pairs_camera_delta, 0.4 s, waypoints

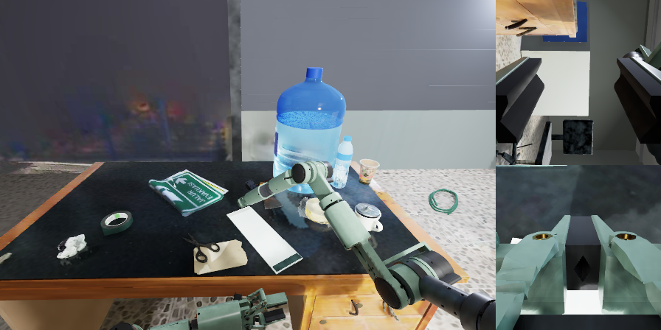R -21 138 877, -48 35 80, 75 -31 58, 0. L 80 341 567, 97 -12 21, -1 -89 -45, 48. Base. Camera 568, 0 -89 -46

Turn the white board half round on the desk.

R: position x=-13 y=+3 z=+24 rotation rx=+0.5 ry=+0.0 rz=+0.0 | L: position x=-3 y=+1 z=+3 rotation rx=+0.2 ry=-0.4 rz=+0.1 grip=+1 | base forward=+0 left=+0 turn_left=+0.0
